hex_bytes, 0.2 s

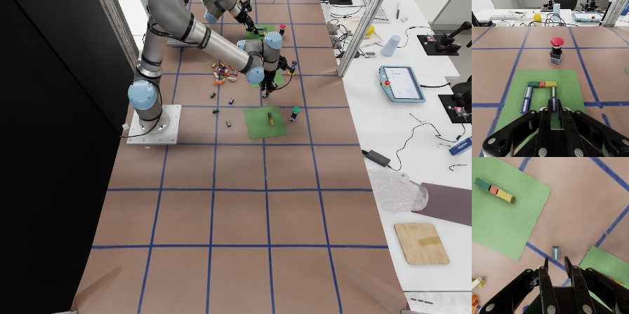R 162 986 930, 0 100 0, 58 0 -81, 36. L 130 996 1460, 71 71 -2, -3 0 -100, 15. Camera 1033, 0 88 47, 100 0 0

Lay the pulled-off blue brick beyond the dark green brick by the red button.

8008008008008008009557F4803822800800800D72
